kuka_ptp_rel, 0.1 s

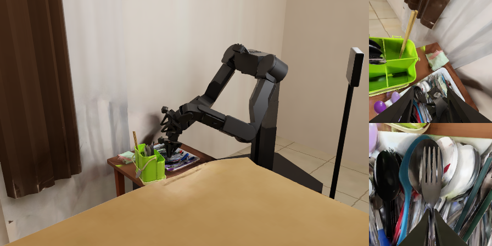R joints -37 -1 49 -55 -29 -14 64, 516 9 31, 28 13 -95, 42 -91 0, 7. L joints 32 -12 -23 89 44 20 -58, 574 93 242, 67 -45 -59, -21 -87 44, 47. Camera 1048 1676 868, -33 -88 -34, -94 35 0

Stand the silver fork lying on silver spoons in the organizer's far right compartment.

R: PTP_REL {A1 0.60, A2 1.51, A3 -0.19, A4 -4.14, A5 -0.59, A6 0.25, A7 0.50}
R: GRIP(0.0)
L: PTP_REL {A1 -0.85, A2 -0.07, A3 1.29, A4 -0.18, A5 3.60, A6 -1.81, A7 -0.60}
L: GRIP(48.0)
